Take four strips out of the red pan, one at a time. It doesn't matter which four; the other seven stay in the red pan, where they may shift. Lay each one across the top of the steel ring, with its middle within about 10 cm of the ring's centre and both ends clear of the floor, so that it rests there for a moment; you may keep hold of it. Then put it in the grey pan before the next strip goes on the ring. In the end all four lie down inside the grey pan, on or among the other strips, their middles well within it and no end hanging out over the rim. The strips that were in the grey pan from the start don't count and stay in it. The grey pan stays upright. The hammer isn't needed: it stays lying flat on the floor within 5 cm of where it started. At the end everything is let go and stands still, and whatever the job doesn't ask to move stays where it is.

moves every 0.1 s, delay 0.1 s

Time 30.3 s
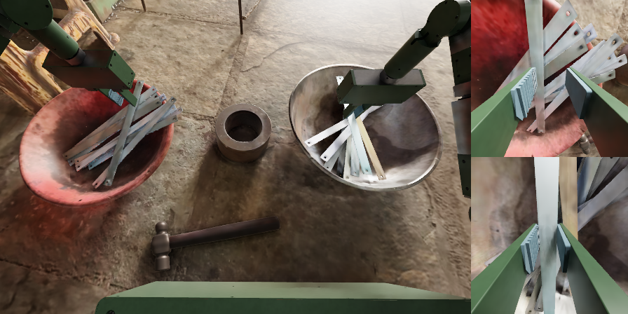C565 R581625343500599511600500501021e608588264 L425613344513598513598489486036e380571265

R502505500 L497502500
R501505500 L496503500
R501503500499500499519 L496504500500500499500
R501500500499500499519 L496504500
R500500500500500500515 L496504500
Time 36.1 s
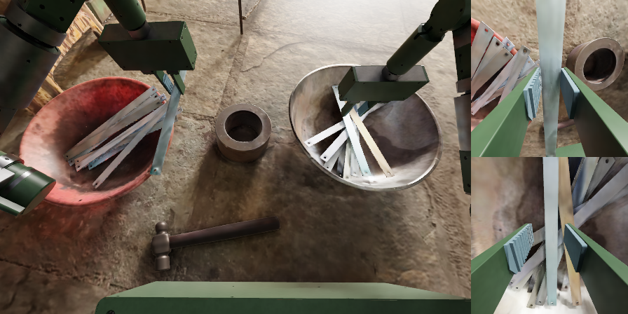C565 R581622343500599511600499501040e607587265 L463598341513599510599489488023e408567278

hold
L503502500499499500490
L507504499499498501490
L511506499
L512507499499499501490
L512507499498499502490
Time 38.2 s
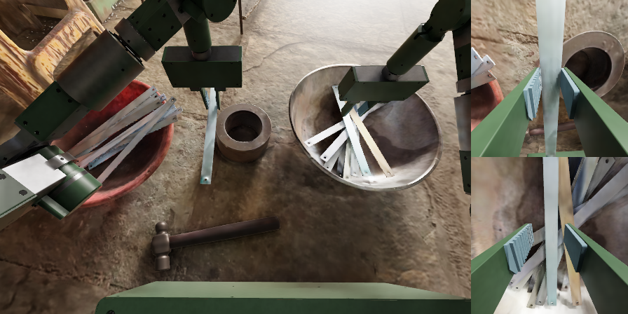C565 R581622343500599511600499501040e607587265 L484610340503600503600497497023e428566280

L513507499499499501490
L512506499499499501490
L512506499499499501490
L512507499
L512507499499499501490
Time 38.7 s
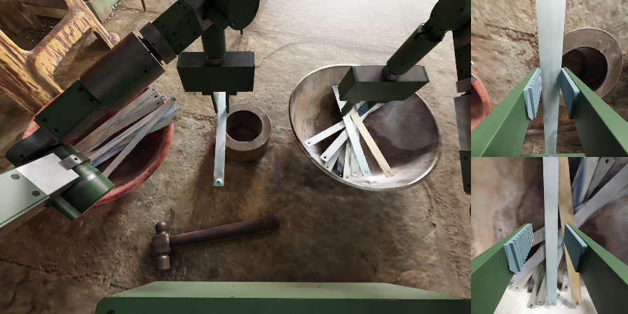C565 R581622343500599511600499501040e607587265 L489614339501600501600499500023e434565281

L510506499
L511506499
L511507500
L507504500
L506504499
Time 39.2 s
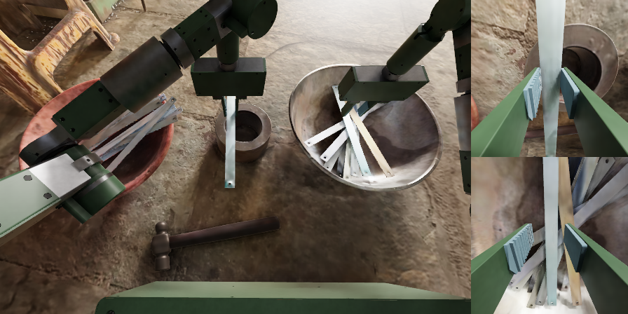C565 R581622343500599511600499501040e607587265 L495617339500600500600500501023e439565280

L507505499
L507505500
L506504500
L506504499
L507504499
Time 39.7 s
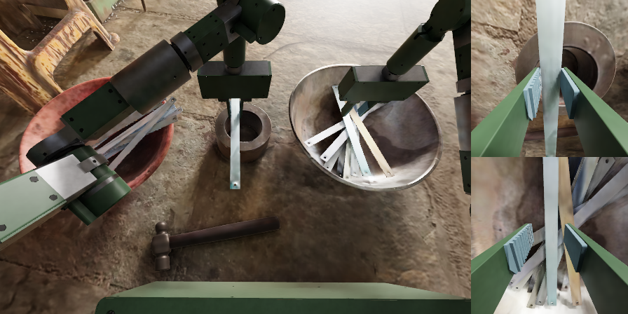C565 R581622343500599511600499501040e607587265 L498619339500600501600500501023e442564280

L505504500
L504503500
L504503500
L504503500e500496502
L504503499e499496503
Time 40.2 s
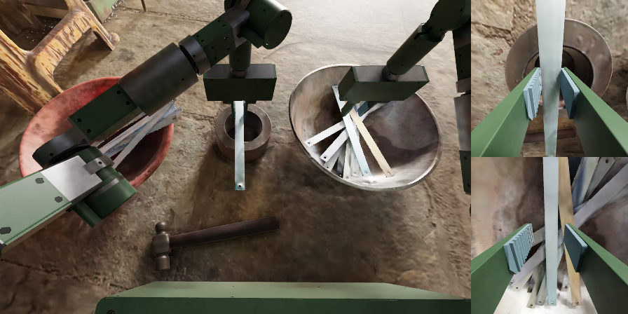C565 R581622343500599511600499501040e607587265 L501622339500600501600500501023e444564280

L504502499
L502502500
L502502500
L502503500
L503503500
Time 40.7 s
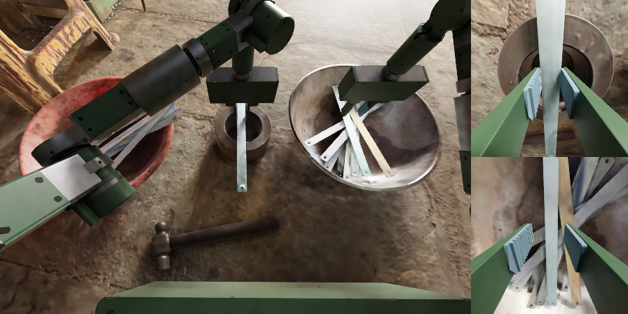C565 R581622343500599511600499501040e607587265 L502623339500600501600500501023e444563280

L503503500
L503503500
L502503500
L501503500
L501503500
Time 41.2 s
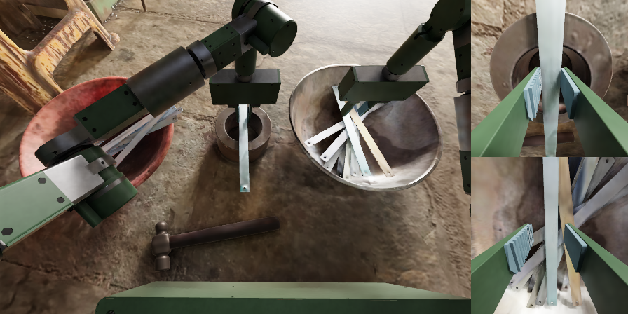C565 R581622343500599511600499501040e607587265 L504624339500600501600500501023e445563280

L501503500
hold
hold
hold
hold
L500500500500500500514
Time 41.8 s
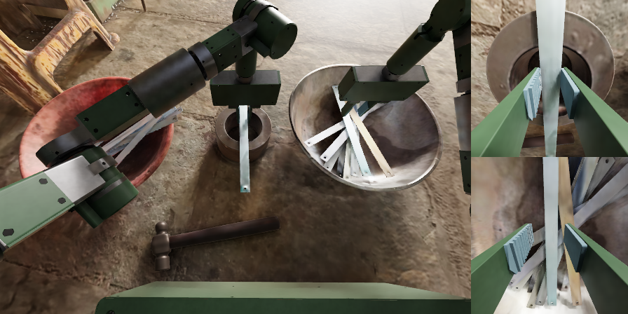C565 R581622343500599511600499501040e607587265 L504625339500600501600500501023e446563280

L500500500500500500514
L500500500500500500511
hold
hold
hold
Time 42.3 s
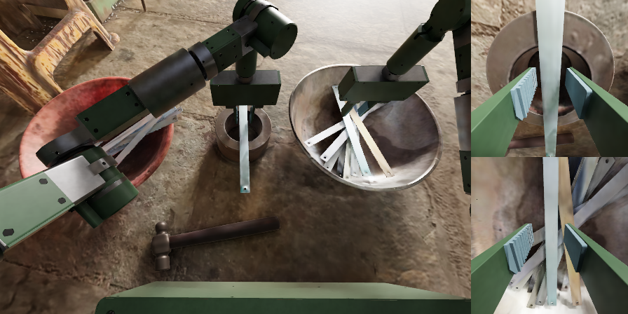C565 R581622343500599511600499501040e607586265 L504625339500600501600500501036e445563280

R496497500 L500497500
R491494499 L500494500
R482488497 L494489498
R475484496 L487484496501502500500
R467478495 L473479493502505500500
R460473494 L461475489502507499500
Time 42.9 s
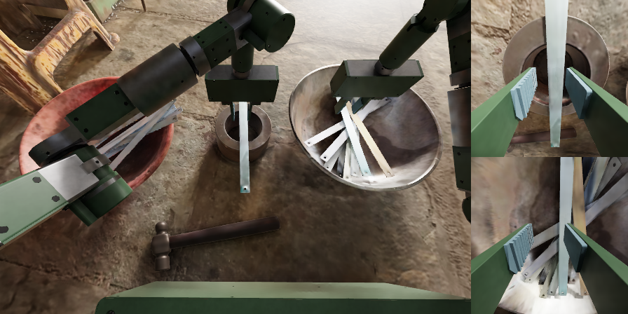C565 R572616341500599511600499500040e602584267 L500619337500600502600500498036e441564280

R456471494 L454474487502507499500
R456470494 L454472487502507499500
R456470494 L454472487502507500500
R456471494 L454473488502507500500e461504495
R462475494e469482502 L461477490502506499500
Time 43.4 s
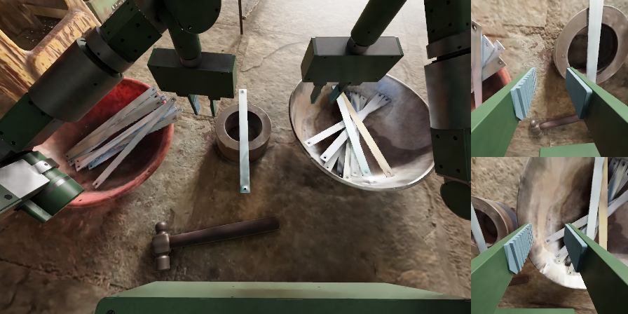C565 R550601338500599511600500500040e587575271 L478604330502600506599499485036e419568279

R469479495e473484501 L468481491502505499500
R477484496 L475485493502504500500
R483488498 L482490495501503500500e476490501
R487493498 L486493496e476489501
R488495498 L486494497501502500500
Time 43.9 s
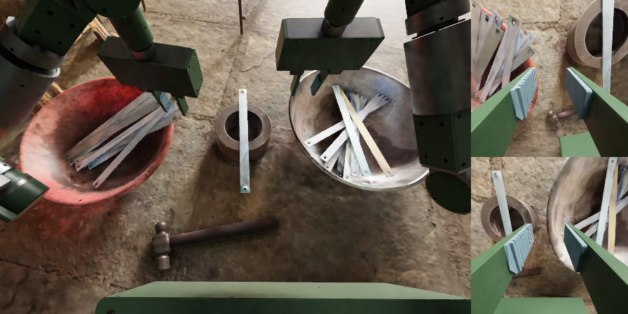C565 R537593336501599511600499501040e576568272 L464597326504600508597498476036e405568277

R488497498 L487497497501503500500
R489499498 L487500496501503500500
R490502498 L487503496501503499500e478495496
R490504499 L488505497501503499500e477495495
R491506499 L487507497501503500500
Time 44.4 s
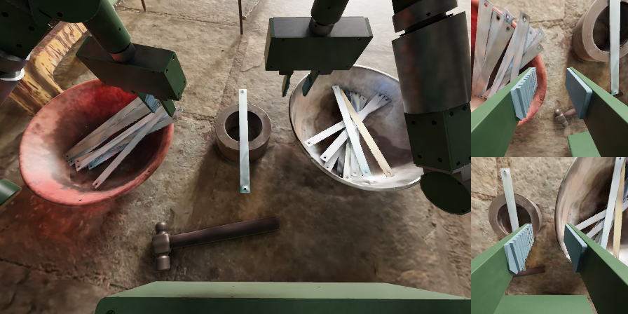C565 R531592335500599511600499501040e572566272 L457596324505599509596498472036e395566276

R491507498 L488507497501503500500
R492508498 L488508496501503500500
R492507499 L489508496501503500500
R492507499 L489508497501503500500
R492508499 L488508497501504499500
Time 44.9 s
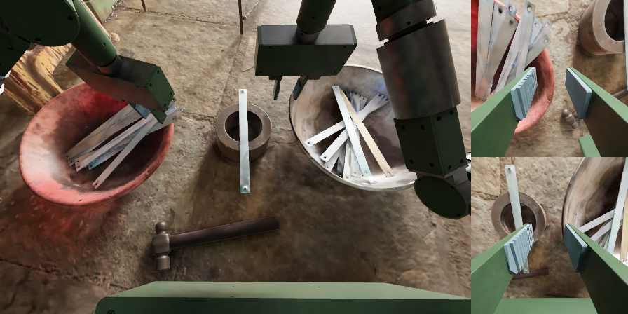C565 R527595335500599511600499501040e570566270 L451600322506599511594498466036e387567272

R492508498 L488508496501504499500
R492508498 L488508496501503500500
R491508498 L488508497501503500500
R492507499 L489508497501503500500
R492507499e502501500 L489508497501503500500
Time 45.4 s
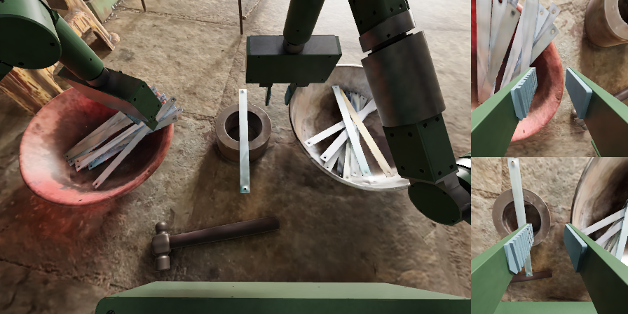C565 R523599334501599511600499501040e568567269 L446603321508599512592498460036e381569267

R492507498e502501501 L489508496501503499500
R493507499 L488508496501503499500
R492508499 L488508496501503500500
R492508499 L488508497501503500500
R492507498 L489508497501503500500
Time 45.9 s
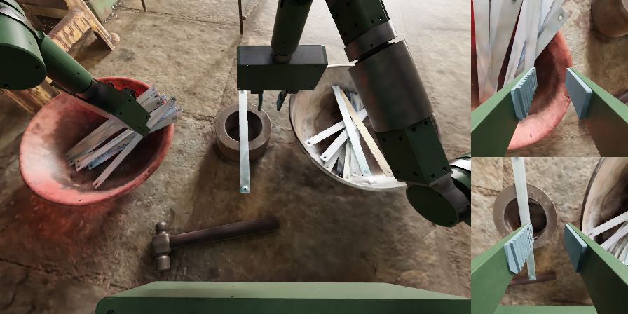C565 R518603333501599511600499501040e567567268 L440608319510599514589498454036e374570261

R493507499 L489508496501503500500
R492507499 L489508496501503499500
R492507498 L488508497501503499500
R492507498 L489508497501503500500
R492508498 L489508496501503500500
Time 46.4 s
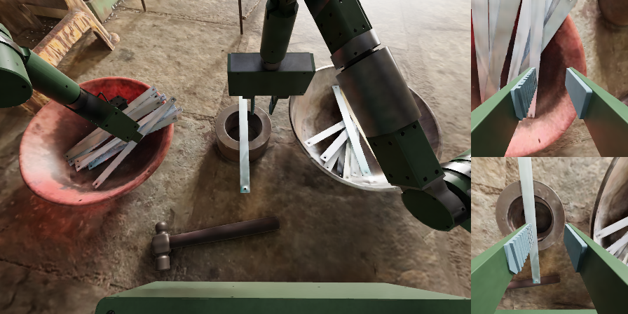C565 R514607333501599511600499501040e565567267 L434612317511598516586498449036e367571255

R492508499 L489507496501503500500
R492507499e501500501 L488507497501503500500
R493506498e502500501 L489507497501503500500
R496504499 L493505498
R496504500 L494505498500502500500
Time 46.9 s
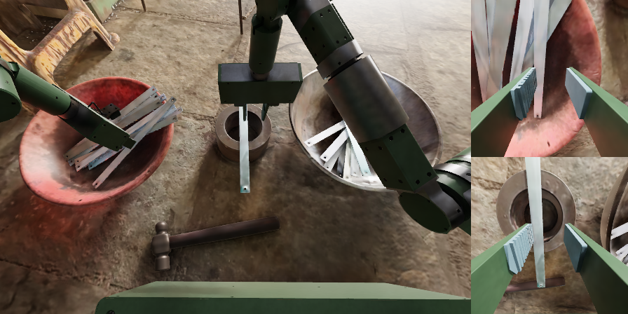C565 R510611331501599511600499501040e564567266 L429616316513598517583499444036e362571250

R495505500 L493505498
R495504499 L492505497500502500500
R495504499 L493504498501502499500
R496504499 L494504498501502499500
R496503499 L495504498
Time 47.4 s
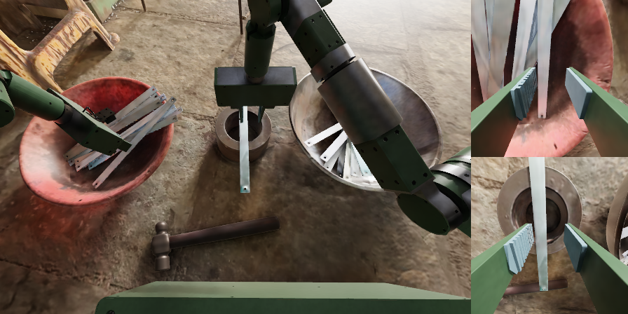C565 R508613331501599511600499501040e562566266 L425618315514597518581499441036e359571246

R496503499 L495504498
R498502500 L497502499500501500500
R498502500 L497502499
R498502500 L496502499501501500500
R497502499e503500502 L496502499
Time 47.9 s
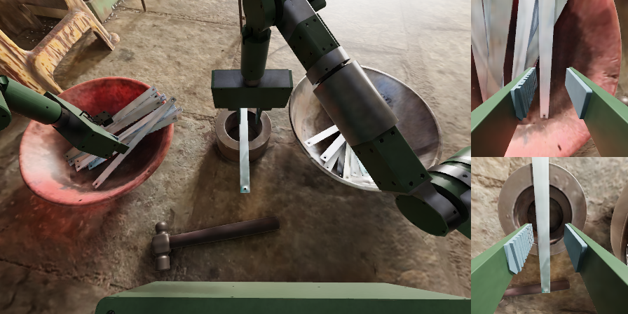C565 R507614331501599511600499501040e562566266 L424619314514597518580499440036e357570244

R497502500e504500502 L497502499500501500500
R498502500 L497503499
R499502500 L496503499500501500500
R499502500 L497502499
R498502500 L497501499500501500500
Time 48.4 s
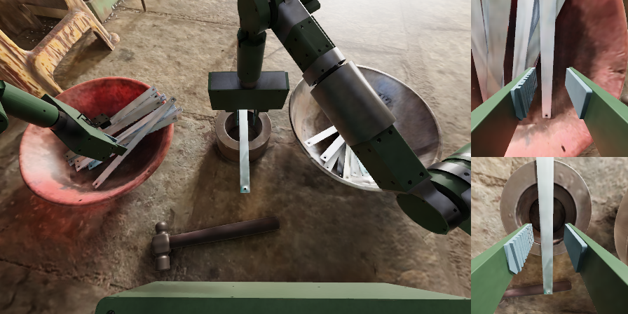C565 R505615331501599511600499501040e562565266 L422620314515597518578500438036e355570242

R497502500 L497502499
R498502499 L497502499501501500500
R498502499 L497502499
R498503500 L496503499500501500500
R498502500 L498502499
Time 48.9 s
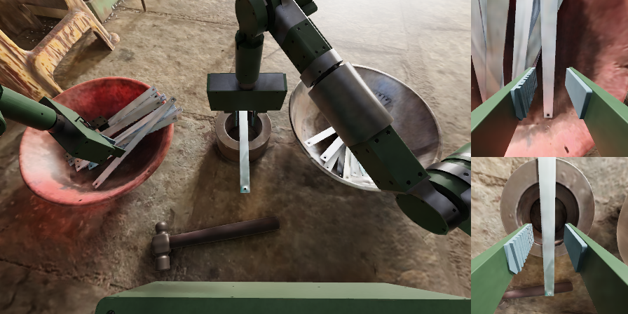C565 R504616331501599511600499501040e561565266 L420622313515597518577500436036e354570241

L499500500
hold
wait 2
R500503500501499500500 L500504500
R500507500 L499508500
R501510500 L499512500
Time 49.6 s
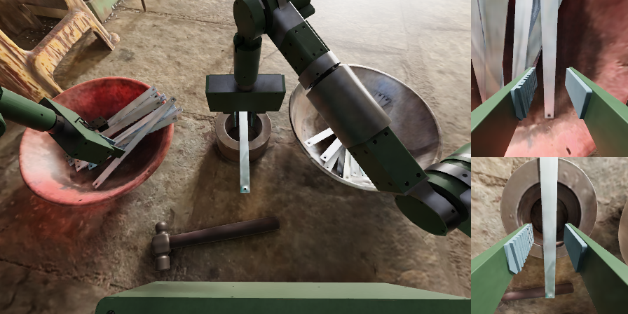C565 R504617331501599512600499501040e561565266 L420622313516597518577500436036e354570240

R501512500 L499513500500501499500
R500513500 L500514500
R501513500 L500514500
R501512500 L500513500
R500512500 L500512500
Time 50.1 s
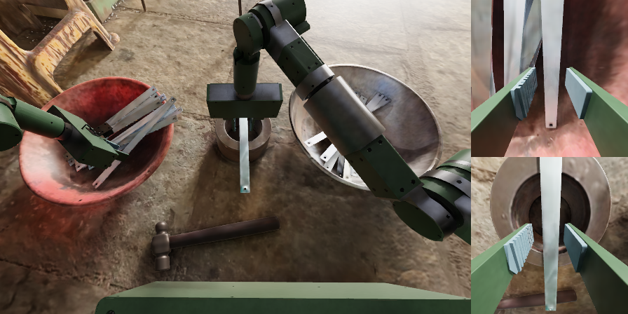C565 R503623331500599512600500501040e561567264 L419629313516597518576499436036e354572238

R500509500 L500509500
R500506500 L500506500
R500503500500500500460 L500503500500500500464
R500501499500500500460 L500501499500500500464
R500500499500500500476 L500500500500500500479
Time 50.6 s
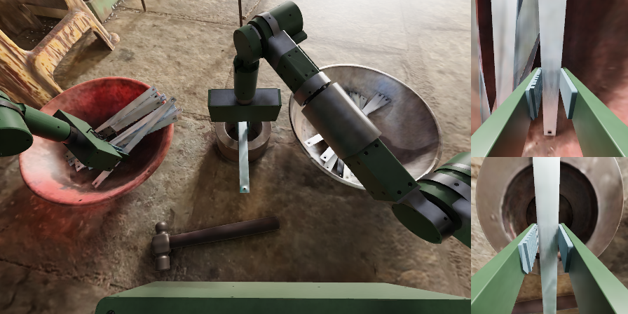C565 R503626331500599512600499501024e561568264 L419633313516597518576499435021e354573237

R500500500500500500478 L500500500500500500480
R500500500500500500478 L500500500500500500480
R500500500500500500478
R500496500 L500496500
R501492500 L500492500
R509487502 L509487501500499501490
R517483503 L517483504500497501490
R529479505 L529478507499496500490
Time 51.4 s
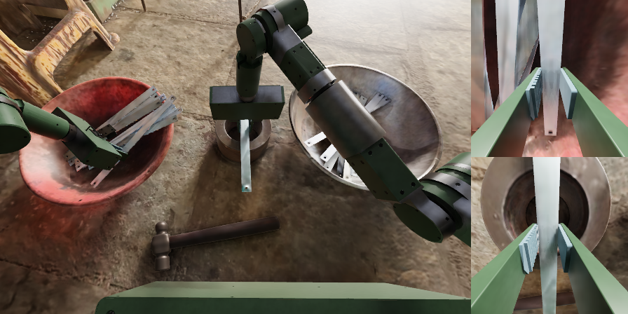C565 R506623331501599512600499501023e564569265 L421629313515597518577500436021e357573240

R538476507 L537474508498495500490
R545474508e532507513 L545471510499494500490
R547473508e533505513 L547470511499494501490e546506538
R547473509 L547470511498494501490e548503538
R545473509 L546470510498494500490
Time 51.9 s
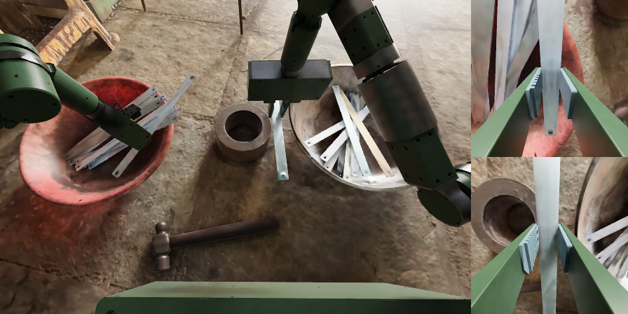C565 R527610334501599512600499502023e577572270 L442616317512598516584499445021e373575256

R537478507 L539476508499495500490
R531481506 L532480507499496500490
R521487504 L521486505
R513492502 L513490503500499500490
R506496501e498501499 L506496501
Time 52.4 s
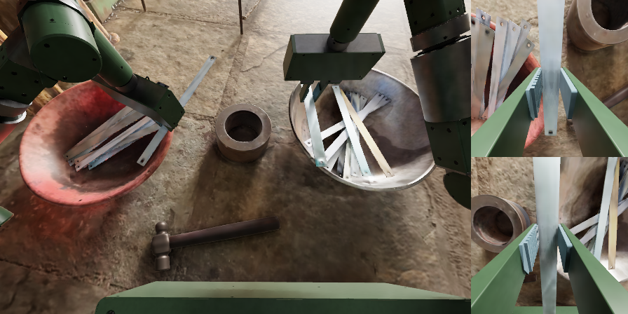C565 R543600337501599512600499501023e586572274 L458605321511598515588498452021e390573269

Re496501498 L502499500
hold
hold
hold
R503503500 L504501501500498500490
R506506501 L507502502499496500490
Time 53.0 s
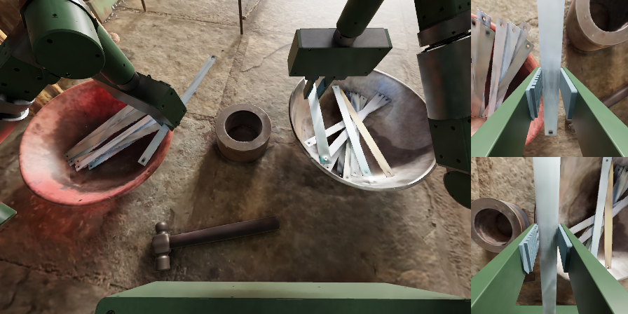C565 R544598338501599513600499501023e586571274 L459605321510598514588498452021e391573270

R509508502 L510503502498496501490
R511509502 L512504502498495501490
R512509501 L513503502499495500490
R511508501 L512503502499496500490
R511509502e501507495 L511504503499496501490
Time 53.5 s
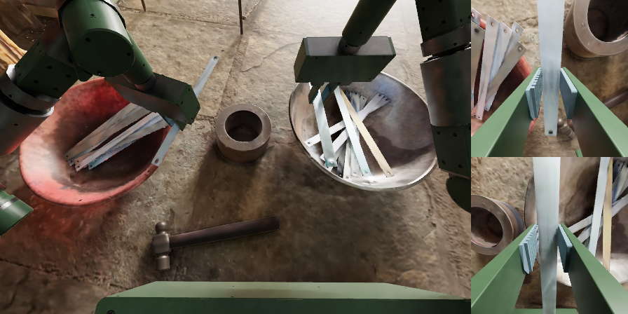C565 R549603338501599512600499501023e590575272 L464607322508599512592497461021e398573272

R511509502e501508494 L512504503498495501490
R511509501 L513503502498495500490
R511509502 L512503502498495500490
R511509502 L512504502498495501490
R510509502 L512503502499495501490
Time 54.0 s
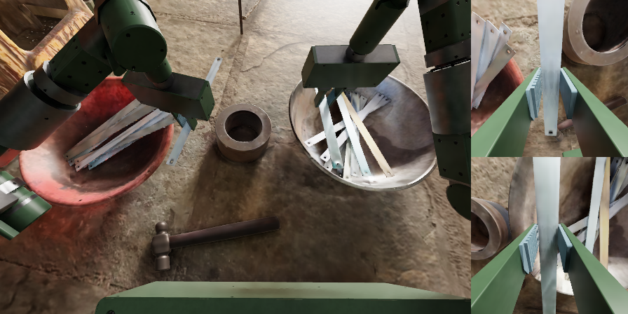C565 R554607339501599512600499501023e592578271 L470609323507599510595497468021e405574273

R510509502 L512503502499495501490
R511509502 L512504503498495500490
R512509502 L512504503498495500490
R511508501e502506495 L512503502499495501490
R511508501e501506494 L512503502499495501490
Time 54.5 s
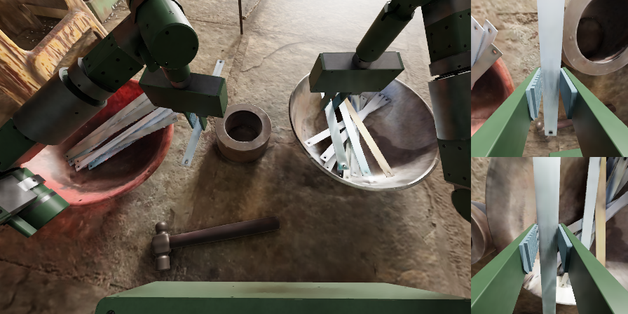C565 R560612340501599512600499501023e596581269 L476611325504600507598498479021e413574275

R510509502 L512503502498495500490
R511510502 L512503502498495500490
R511509502 L512503502499495501490e518502500
R510509501 L512503502499495501490e518502500
R510509501 L513504502498495500490
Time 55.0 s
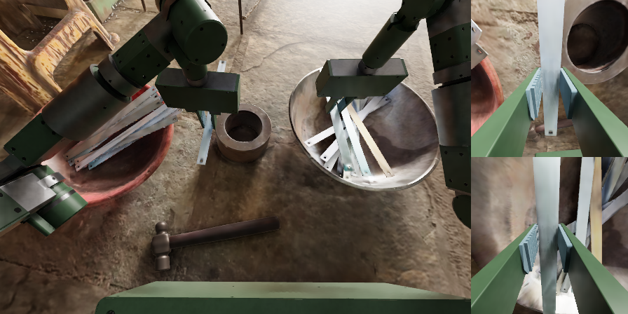C565 R565616341501599512600499501023e598583267 L483612326502600505599499488021e421573276

R511510502 L512504502498495500490
R511509502 L511503502499496501490
R510509501 L512503502499497501490
R510510501 L512504503499496500490
R510510502 L512505503499497500490
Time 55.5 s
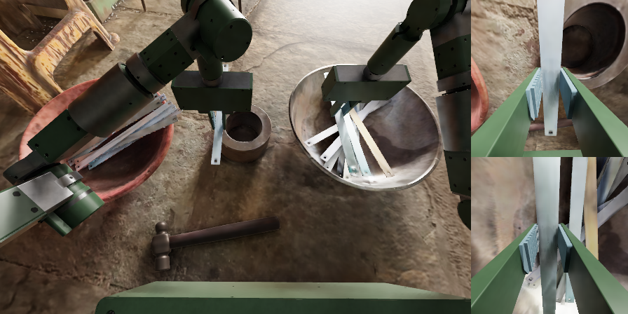C565 R570621342501599512600499501023e602586265 L488615327501600502600500497021e428572277

R510510502 L511505502499498500490
R508510501 L511505502
R507510501 L511505502
R504508501 L511506502
R502506500 L511506502e513502497
